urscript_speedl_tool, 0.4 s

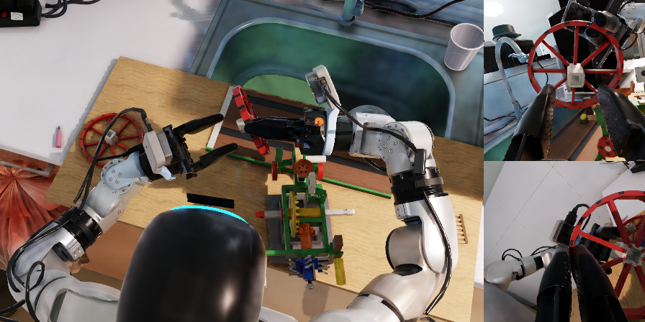R 19 625 391, -100 -2 9, 5 73 68, 4. L -30 681 414, 90 -32 28, 37 27 -89, 40. Camera 860, 0 88 47, 100 0 0

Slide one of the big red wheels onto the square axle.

speedl(in_tool([0.001, 0.000, 0.001, 0.00, 0.00, 0.00]), a=5) # right
rq_move(255) # right
speedl(in_tool([-0.002, 0.002, 0.013, 0.01, -0.03, 0.02]), a=5) # left
rq_move(169) # left
